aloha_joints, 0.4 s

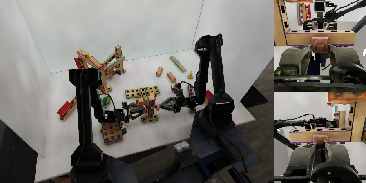R joints -16 49 63 88 89 -113, 189 -113 128, 20 98 0, -3 0 -100, 12. L joints -20 45 43 -98 91 -92, 203 -8 126, -21 -98 1, 0 1 100, 30. Camera -220 190 828, 60 -24 -76, -38 -92 -1
[-0.348, 0.787, 0.755, -1.703, 1.585, -1.605, 0.45, -0.271, 0.860, 1.107, 1.536, 1.552, -1.975, 0.18]

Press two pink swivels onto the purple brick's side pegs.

[-0.352, 0.787, 0.755, -1.708, 1.585, -1.605, 0.00, -0.260, 0.855, 1.107, 1.547, 1.558, -1.976, 0.00]
